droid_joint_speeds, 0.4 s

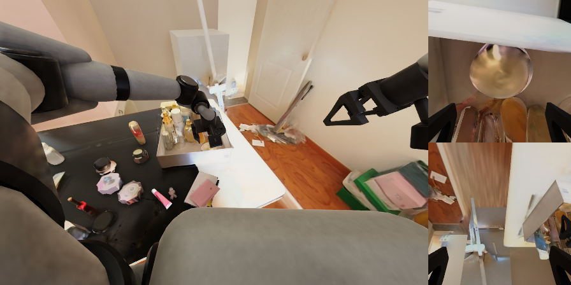R joints -67 114 -40 -143 -75 -59 4, 350 -250 313, 42 19 -89, -41 91 0, 89. L joints -80 40 -83 -95 -23 -22 -63, 482 89 101, 11 2 -99, -30 95 -1, 79. Torso joints 582. Base. Camera 62 60 508, 70 1 -71, 2 -100 1

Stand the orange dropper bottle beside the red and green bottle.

[0.00, 0.00, 0.00, 0.00, 0.00, 0.00, 0.00, 0.01, -0.28, 0.10, -0.20, -0.49, -0.05, 0.94, -0.11, 0.33, 0.000, 0.000, 0.000, 0.000]
